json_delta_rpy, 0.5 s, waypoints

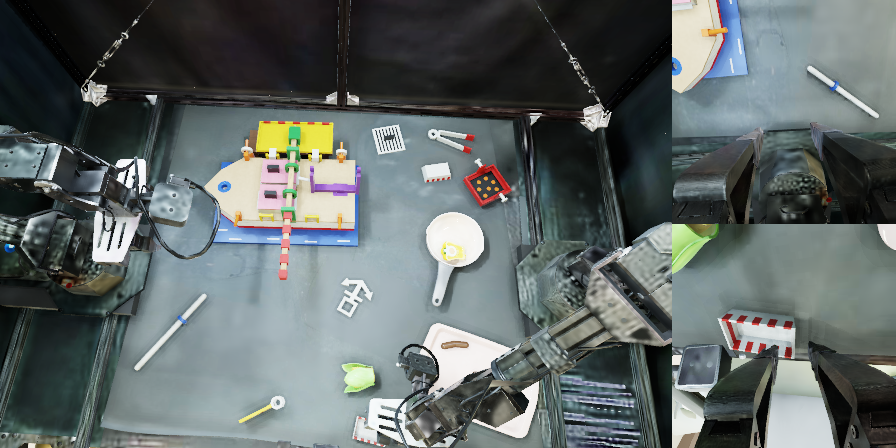R -281 -119 27, -23 27 -94, -18 -96 -23, 23. L 9 277 235, 0 -17 -99, -100 0 0, 38. Camera -208 -18 899, 35 2 -94, 6 -100 0

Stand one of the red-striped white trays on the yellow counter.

{"right": {"position": {"x": 1.3, "y": -0.4, "z": -4.2}, "rotation": {"roll": -0.2, "pitch": -0.5, "yaw": 0.5}, "grip": 0.38}, "left": {"rotation": {"roll": -0.1, "pitch": 0.0, "yaw": 0.0}, "grip": 0.61}}
